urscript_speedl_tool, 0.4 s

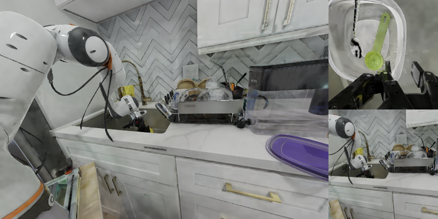R -176 445 665, 37 89 -25, -72 45 53, 36. Camera 275, -4 33 94, 99 12 0

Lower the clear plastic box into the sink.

speedl(in_tool([0.004, -0.097, -0.132, -0.39, -0.02, -0.09]), a=5)
rq_move(0)
